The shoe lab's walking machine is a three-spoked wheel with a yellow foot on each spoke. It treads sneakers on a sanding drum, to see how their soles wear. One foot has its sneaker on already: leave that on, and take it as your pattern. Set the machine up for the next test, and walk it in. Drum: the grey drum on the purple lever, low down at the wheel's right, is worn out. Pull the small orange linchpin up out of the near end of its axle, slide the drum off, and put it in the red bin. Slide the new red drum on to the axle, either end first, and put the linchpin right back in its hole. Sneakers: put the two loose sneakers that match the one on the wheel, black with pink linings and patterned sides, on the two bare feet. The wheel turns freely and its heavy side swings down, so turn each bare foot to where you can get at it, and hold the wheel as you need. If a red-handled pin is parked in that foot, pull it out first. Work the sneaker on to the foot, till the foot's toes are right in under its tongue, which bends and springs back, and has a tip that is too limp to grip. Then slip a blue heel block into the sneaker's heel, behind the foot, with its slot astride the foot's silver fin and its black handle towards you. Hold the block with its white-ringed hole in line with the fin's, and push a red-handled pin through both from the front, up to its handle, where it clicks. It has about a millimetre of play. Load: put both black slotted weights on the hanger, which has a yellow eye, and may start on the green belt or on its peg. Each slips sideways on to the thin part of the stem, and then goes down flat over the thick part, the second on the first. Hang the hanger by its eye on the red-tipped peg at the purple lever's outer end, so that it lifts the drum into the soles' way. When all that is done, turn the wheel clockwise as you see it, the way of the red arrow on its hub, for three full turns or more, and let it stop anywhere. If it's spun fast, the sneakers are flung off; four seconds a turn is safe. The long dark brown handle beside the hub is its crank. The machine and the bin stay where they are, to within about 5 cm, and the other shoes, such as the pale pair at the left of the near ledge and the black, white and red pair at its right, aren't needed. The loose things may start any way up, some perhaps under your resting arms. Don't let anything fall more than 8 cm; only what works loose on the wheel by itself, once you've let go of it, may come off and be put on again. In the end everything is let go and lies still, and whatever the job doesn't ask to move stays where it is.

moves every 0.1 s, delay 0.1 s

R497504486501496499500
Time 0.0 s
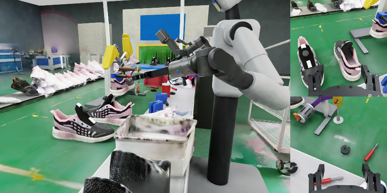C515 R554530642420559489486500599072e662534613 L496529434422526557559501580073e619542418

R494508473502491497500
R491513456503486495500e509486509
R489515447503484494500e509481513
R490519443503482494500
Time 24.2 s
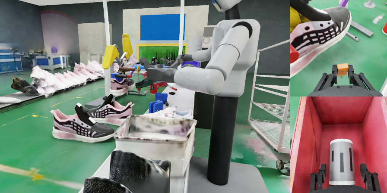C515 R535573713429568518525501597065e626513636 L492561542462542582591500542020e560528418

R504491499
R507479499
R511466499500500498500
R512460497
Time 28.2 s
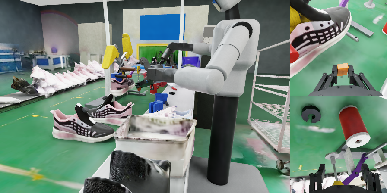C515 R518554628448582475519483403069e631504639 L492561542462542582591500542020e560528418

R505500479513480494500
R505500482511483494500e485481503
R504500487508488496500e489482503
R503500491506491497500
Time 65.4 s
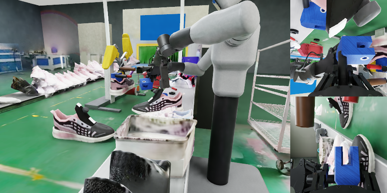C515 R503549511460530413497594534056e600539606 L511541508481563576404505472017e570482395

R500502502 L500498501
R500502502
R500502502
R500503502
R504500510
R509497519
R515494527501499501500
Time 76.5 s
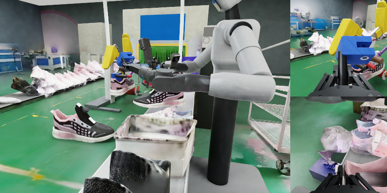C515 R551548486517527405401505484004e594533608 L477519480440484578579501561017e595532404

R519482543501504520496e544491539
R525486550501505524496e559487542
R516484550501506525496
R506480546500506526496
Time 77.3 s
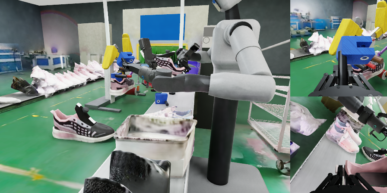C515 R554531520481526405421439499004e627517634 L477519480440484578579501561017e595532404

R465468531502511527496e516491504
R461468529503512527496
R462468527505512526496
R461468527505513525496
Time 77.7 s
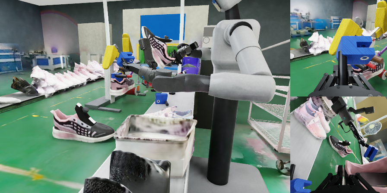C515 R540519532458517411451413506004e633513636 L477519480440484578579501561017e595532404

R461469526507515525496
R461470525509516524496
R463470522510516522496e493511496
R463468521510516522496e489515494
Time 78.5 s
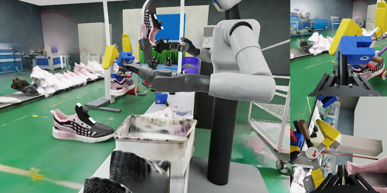C515 R509498551418498443513402483004e627518634 L477519480440484578579501561017e595532404

R472477520514518517496
R472477520514518517496e477511490
R474480521515519515496
R475480522515520514496
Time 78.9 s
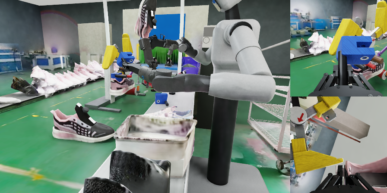C515 R497490560407487466528414456004e618522630 L477519480440484578579501561017e595532404

R476481522515520513496
R477483522515520512496
R477484524515521511496
R477485525514522510496
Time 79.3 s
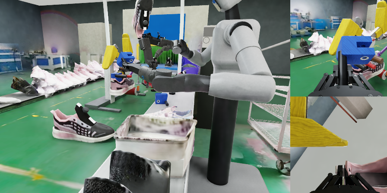C515 R487484570404475491524433430004e608523626 L477519480440484578579501561017e595532404

R477486528513523509496
R477487530513524508496
R479489528511521506496
R482490524508518505496
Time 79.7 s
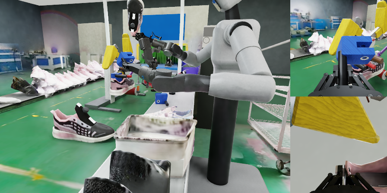C515 R477480581409463517503450413004e597524620 L477519480440484578579501561017e595532404

R487491518506514504496
R491493512504509503496
R496494506502504502496
R499495503
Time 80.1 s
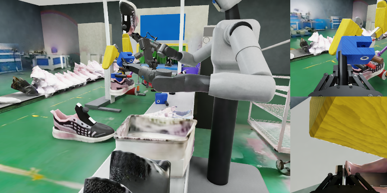C515 R472478588414458530490457410004e590523616 L477519480440484578579501561017e595532404

R501494501
R501495501
R501495501
R501494501
R501494501
R501495501
R501495501
R501495501
R501495501
R501495501
R501495501
R501497501
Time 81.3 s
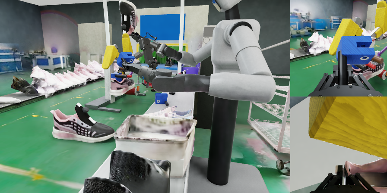C515 R472478588415458530490457410004e590523616 L477519480440484578579501561017e595532404

R501498501
R500498501
R500498501
R500498501
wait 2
R504512503498503496496
R507526505496506492496
R507535503496506490496
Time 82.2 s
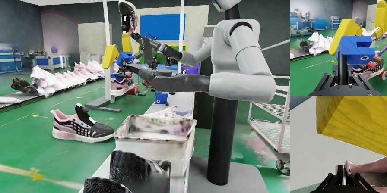C515 R473480589414461534485456411004e590523615 L477519480440484578579501561017e595532404

R507535501496506489496
R506534501496504491496
R505532500496503494496
R503534502498502496496e510518491
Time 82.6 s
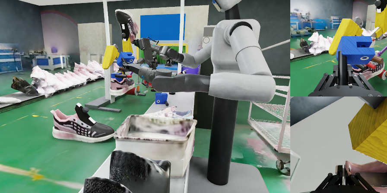C515 R476494591414475544471453416004e592528613 L477519480440484578579501561017e595532404

R501534502499500498496e513519492
R501538504497500499496
R501534503495500500496
R500528498493500501496
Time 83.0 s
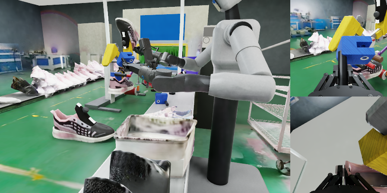C515 R476504593414476545471451418004e595533611 L477519480440484578579501561017e595532404

R499528496492500502496
R498528495490500502496
R498528493489500502496
R497526491489500503496
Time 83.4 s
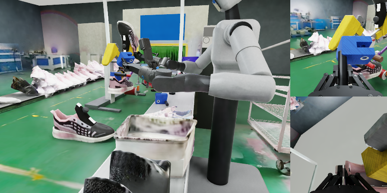C515 R476514591415478547474439425004e596537606 L477519480440484578579501561017e595532404

R497525491489500503496
R496524489489500503496
R496523488489500504496
R495523487489500503496
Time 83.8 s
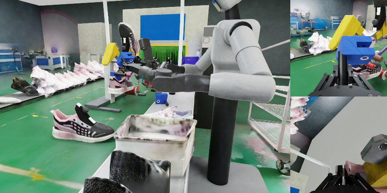C515 R474523587416481551478426436004e595541599 L477519480440484578579501561017e595532404

R495523487489500503496
R497518489491500503496
R498515491493500501496
R499509495497500500514e503506489
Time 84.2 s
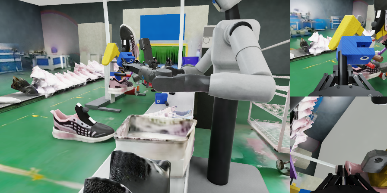C515 R472530582417484553482417448004e593543591 L478519480440484578579501561017e595532404

R500505498500499500513e504505493
R500504500500500499510
R500503500
R500502498
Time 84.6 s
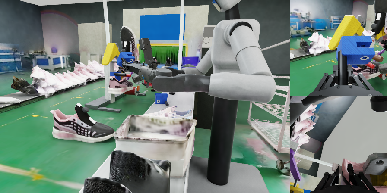C515 R472531582417485554482416449016e594544589 L478519480440484578579501561017e595532404

R500501498
hold
R501508497498498499500
R502514494497496499500
R503518494496495499500
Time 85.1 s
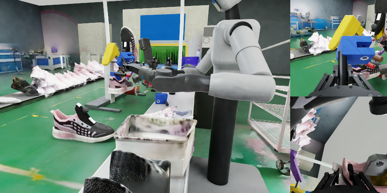C515 R472532581416487552483415451016e595545589 L478519480440484578579501561017e595532404

R502518494496495499500
R501518495494495499500e512508496
R501518495493495499500e513509494
R501518496491495499500
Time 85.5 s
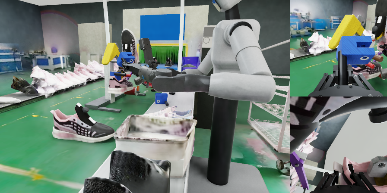C515 R472537578412489546487411455017e598547589 L478519480440484578579501561017e595532404

R500517496490494499500
R499516497491494499500
R499516497491494500500
R500515498492495499500
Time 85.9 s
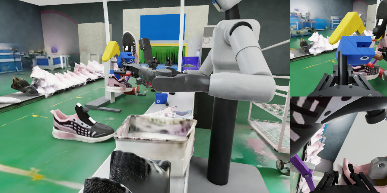C515 R471542575408494539492406467017e601549589 L478519480440484578579501561017e595532404

R501514500494497499500
R502510502
R502509503
R502508503
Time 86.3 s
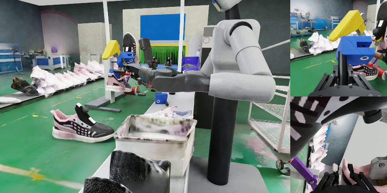C515 R471543574406496534494404472017e603550588 L478519480440484578579501561017e595532404

R502508504
R502508504
R501508503
R501508503
R501508504
R502508504
R502508504
R501508504
R501508504
R502508504
R499510495500497497500
R495512486499492496500
R501509482499491496505
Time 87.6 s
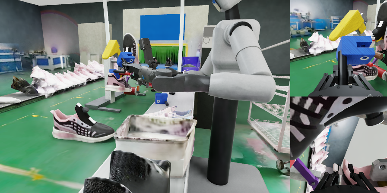C515 R470545572405498531493404473017e604550589 L478519480440484578579501561017e595532404

R508505482499492497505
R520504481499494498500
R530504483500497498500
R538503484500500499500
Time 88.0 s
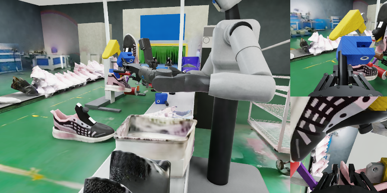C515 R475545566403501523493404473021e608550592 L478519480440484578579501561017e595532404

R542501485500502500500
R533497480497498500500
R522492475493494501500
R504481467489489497512
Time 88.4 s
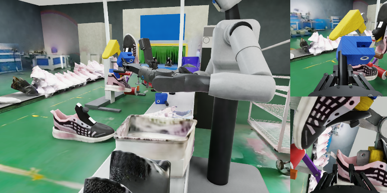C515 R489542559402499522496403477021e614552593 L478519480440484578579501561017e595532404

R491475458487485491512
R489463456490487492515
R494463454493489491509
R504472450498491493506
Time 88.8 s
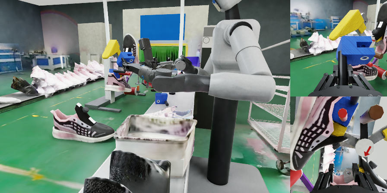C515 R487533543401514504485402489037e608550591 L478519480440484578579501561017e595532404

R512475448503492498500
R514492450507493501500
R513500456510495505500
R509510468509496504500
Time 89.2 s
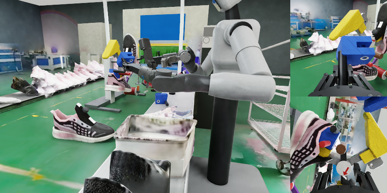C515 R490524525401515497486403482040e599548585 L478519480440484578579501561017e595532404

R504512477507497503500
R501508489504499501500e495497502
R502506494e496497503
R501502498
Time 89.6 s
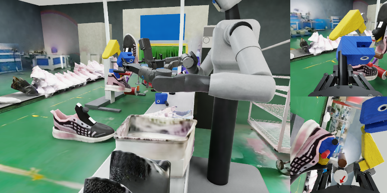C515 R492526517401511495491404474040e598548583 L478519480440484578579501561017e595532404

R501504499
R501504499
R501504499
R501504498
R501504498
R501503499
R501503499
R501503499
R501503499
R501503499
R501502499
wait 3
R493501502
R485500505499499501500
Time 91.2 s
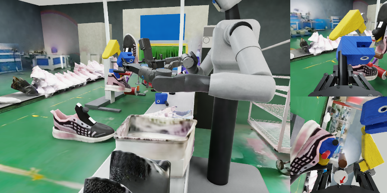C515 R492527517401511494491404473040e597548584 L478519480440484578579501561017e595532404

R477498510
R473498512
R477498510
R483496508e488491505
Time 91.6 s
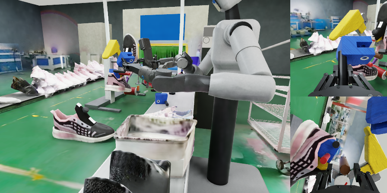C515 R484528520401511493491404474040e595546584 L478519480440484578579501561017e595532404

R492497504500501500460e491493505
R497497502500501501460
R499500499500500501472
R499500499500500500479
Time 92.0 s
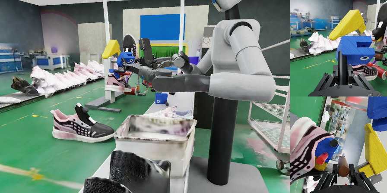C515 R481527521401510494492404475021e592545585 L478519480440484578579501561017e595532404

R499500499500500500479
R499500499500500500479
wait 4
R499498499497500501490 L504510503502501493490
R499495498493500503490 L508520506504501487490
R499491498487499505490 L512532510504501480490
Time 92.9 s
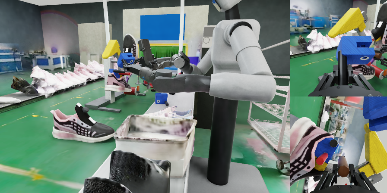C515 R481526521401509494493403478021e593545585 L478522481439486578579495561017e596532404

R499488497483499506490 L516540512505502475490
R499485498481500507490e509507490 L519541517505501473490
R499483499479500508490e510507488 L520540520504499473490
R500483501478500509490 L523534528504499474490
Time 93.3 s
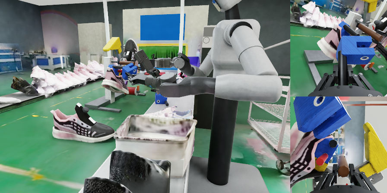C515 R480522521400498493501400503021e598549581 L484538486437503578571462559017e600532404

R501483502478500509490 L524531534505498474490
R501484503480500508490 L525523544506496477490
R501485504482500507490e506503490 L525517550507495479490
R501488504487500505490e501500499 L523508556508495482490
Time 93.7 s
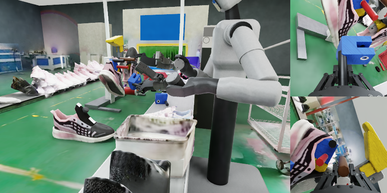C515 R481517522401486495512406533021e604553574 L493551500437521575548435559017e604538410

R501491503492500504490 L519504558508494485490
R501494502496500503490 L515499553508494488490
R500496501 L511497547508495490490
R500496501e492496510 L507497534506496493490
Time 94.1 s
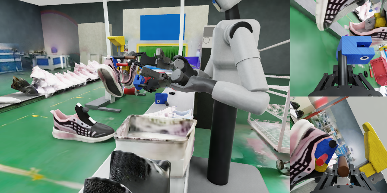C515 R481515523402481496515411542021e605553574 L499555521435528571526421555017e605548424

R500496501e490495512 L504497524504497496490
R500496501 L501498512
R500496501 L501498505
R500496501
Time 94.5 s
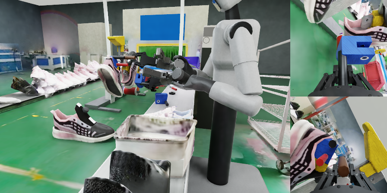C515 R481515523402481497515411543021e603552576 L501554529434528570520417552017e605552432

R500496501
R500496501
R500496501
R500497501
R500497501
R500497501
R500497501
R500497501
R500498500
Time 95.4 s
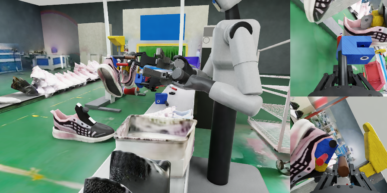C515 R481514523402481497516411543021e603552576 L501554529434528570520417552017e605552432

hold
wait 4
L487497500499500500490
L474494501498501500490
L467492500
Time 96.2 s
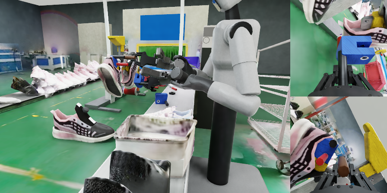C515 R481514523402481497516411543021e603552576 L498554530434529570520418553017e602553433

L467492499498499501490
L470495503
L472496507
L474499509
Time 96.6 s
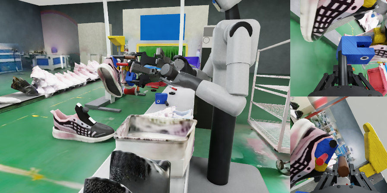C515 R481514523402481497516411543021e603552576 L486551531434530569520419555017e591554438

L474500509
L475500510
L475499511
L480499509
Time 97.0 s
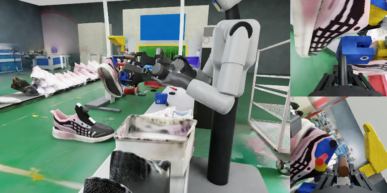C515 R481514523402481497516411543021e603552576 L475551534434530568520419555017e582554443

L485500506
L494497507503501499490
L500493508507501497490
L503493509507500497490
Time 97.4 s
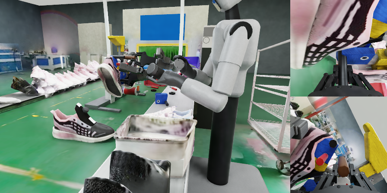C515 R481514523402481497516411543021e603552576 L471549538435528571519416551017e578553447

L503496508505500498490
L504499509504500498490
L504501509504500498490
L505504510
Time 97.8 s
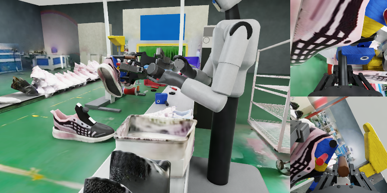C515 R481514523402481497516411543021e603552576 L472547541435525572518413546017e578554449

L504506510
L505507511
L505508512
L505509513
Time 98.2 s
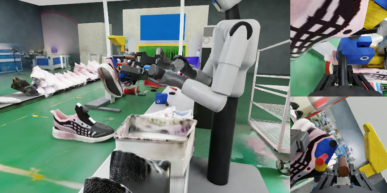C515 R481514523402481497516411543021e603552576 L473549545435524572517412545017e579554451

L506510513
L505507511
L504504510501500499490
L502503506
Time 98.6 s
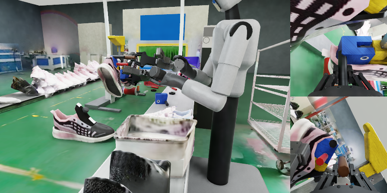C515 R481514523402481497516411543021e603552576 L475551550435524572517412544017e580555454

L501502502
hold
hold
R500499500500500500517
R500499500500500500517
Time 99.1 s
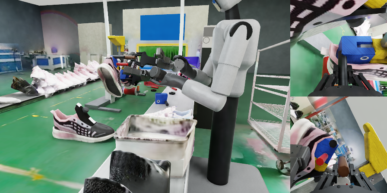C515 R481514523402481497516411543022e603552576 L475551551435524572517412544017e580555455

R500499500500500500514
R500506500
R500507499
R499506499
